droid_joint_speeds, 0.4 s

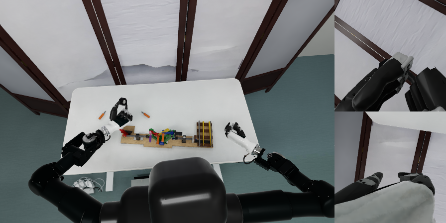R joints 12 -81 34 101 144 -18 -41, 391 -347 219, 94 -18 -29, 13 97 -18, 25, tips -18 140 185, -14 180 189, -25 143 149, -46 148 144, -68 151 138. L joints -61 52 -4 -86 -94 -4 13, 532 212 254, 93 -6 36, 27 -54 -80, 39, tips 44 113 190, 44 189 193, 49 130 149, 69 135 140, 89 138 130. Camera -7 12 1143, 47 -3 -88, -7 -100 0

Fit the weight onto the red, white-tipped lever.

[0.00, 0.00, 0.00, 0.00, 0.00, 0.00, 0.00, 0.71, 0.000, 0.000, 0.000, 0.000, 0.000, 0.000, 0.000, 0.000, 0.000, 0.000, 0.000, 0.000, 0.000, 0.000, 0.000, 0.26, -0.01, -0.15, -0.06, -0.57, -0.12, 0.22, 1.00, 0.000, 0.000, 0.000, 0.000, 0.000, 0.000, 0.000, 0.000, 0.000, 0.000, 0.000, 0.000, 0.000, 0.000, 0.000]
